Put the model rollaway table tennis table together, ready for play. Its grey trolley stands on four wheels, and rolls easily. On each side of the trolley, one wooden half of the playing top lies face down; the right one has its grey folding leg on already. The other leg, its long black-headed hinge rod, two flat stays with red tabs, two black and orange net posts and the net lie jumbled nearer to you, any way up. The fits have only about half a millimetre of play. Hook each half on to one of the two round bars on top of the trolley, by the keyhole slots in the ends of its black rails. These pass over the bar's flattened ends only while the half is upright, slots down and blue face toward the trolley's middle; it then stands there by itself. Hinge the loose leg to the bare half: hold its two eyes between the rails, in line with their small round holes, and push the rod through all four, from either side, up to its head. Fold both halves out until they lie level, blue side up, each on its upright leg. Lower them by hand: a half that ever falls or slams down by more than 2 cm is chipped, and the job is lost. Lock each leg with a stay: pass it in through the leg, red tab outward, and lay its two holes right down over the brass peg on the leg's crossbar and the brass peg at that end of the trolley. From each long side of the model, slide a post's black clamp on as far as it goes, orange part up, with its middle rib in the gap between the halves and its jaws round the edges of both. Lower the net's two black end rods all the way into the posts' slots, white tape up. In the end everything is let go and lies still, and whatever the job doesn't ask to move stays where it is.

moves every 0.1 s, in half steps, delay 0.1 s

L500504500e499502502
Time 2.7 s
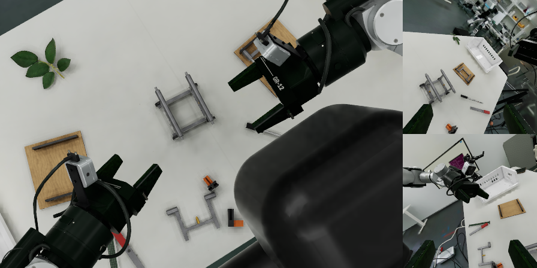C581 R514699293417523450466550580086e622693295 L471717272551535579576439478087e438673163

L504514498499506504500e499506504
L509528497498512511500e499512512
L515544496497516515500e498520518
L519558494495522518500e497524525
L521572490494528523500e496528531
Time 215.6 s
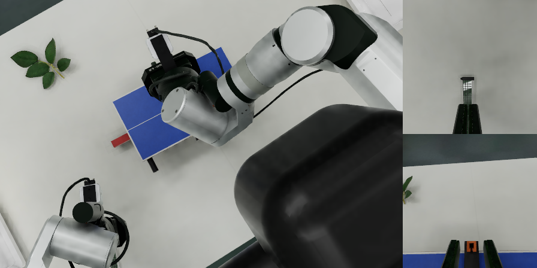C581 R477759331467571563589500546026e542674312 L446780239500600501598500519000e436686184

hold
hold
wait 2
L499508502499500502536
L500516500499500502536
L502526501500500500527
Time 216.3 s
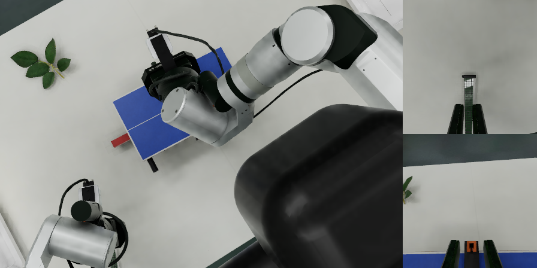C581 R477759331467571563589500546026e542674312 L446780239500600499598500520018e436687185

L503530502501500498508
L504530501
L504530501
L503524502
L503522502
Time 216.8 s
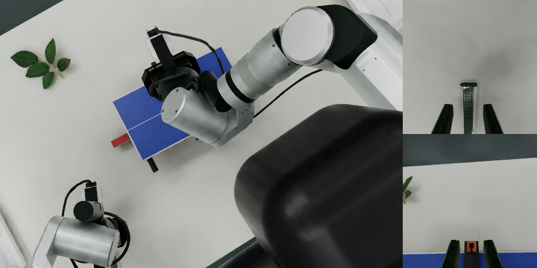C581 R477759331467571563589500546026e542674312 L446787238500600500598500520035e439690186

L502522504
L503524502
L503518502
L503514502
L503514502
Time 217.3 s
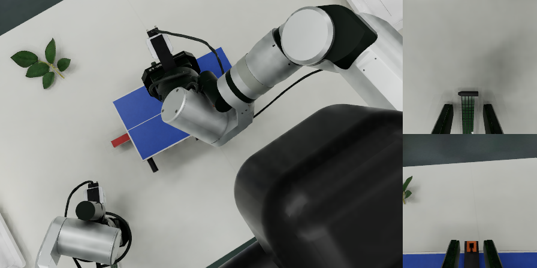C581 R477759331467571563589500546026e542674312 L446792238500600499598500520035e440693187

L503510502500502500465
L503504502500502500465
L502500504500502500478
L502500504500500500482
L503502502500500500482
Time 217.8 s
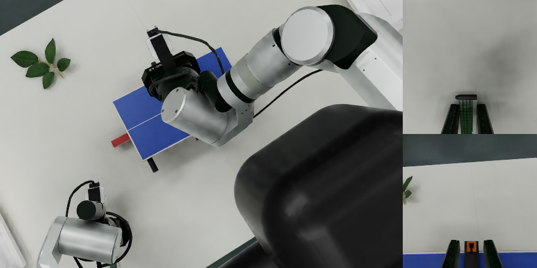C581 R477759331467571563589500546026e542674312 L446793239500600499598500520019e441693188

L503502502500500500482
hold
hold
L500488500
L500478500
L498470499
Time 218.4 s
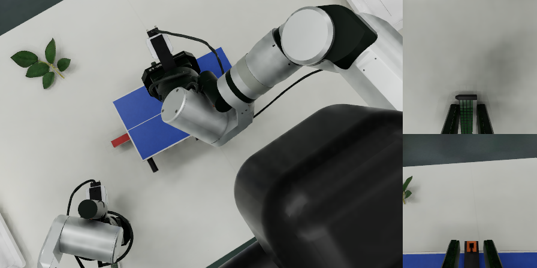C581 R477759331467571563589500546026e542674312 L447792239500600499598500519019e441693188

L498468499
L497476501
L496482499
L497484498
L498490499
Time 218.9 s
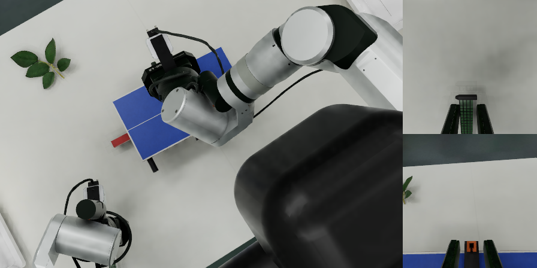C581 R477759331467571563589500546026e542674312 L447786239500600499598500519019e439690186

L498496499
hold
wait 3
L520490521508490491490e502500494
L569464576530464470490e509508487
L609422638550436445490e519514479
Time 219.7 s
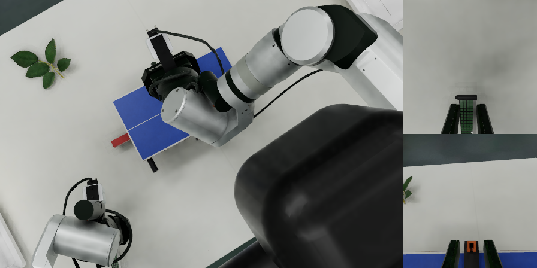C581 R477759331467571563589500546026e542674312 L450784243506600505596493527019e439690185

L614380666557424430490e524520475
L581364647551430433490e524516475
L542396594533454455490e517510482
L511454537512482482490e508506491
L504490508503496495490
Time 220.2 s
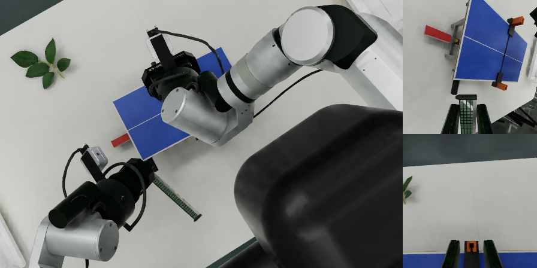C581 R477759331467571563589500546026e542674312 L470759274535578551556439555019e443693180

hold
hold
hold
R505502493493506503500e503500502
R515510474478520507500e510502507
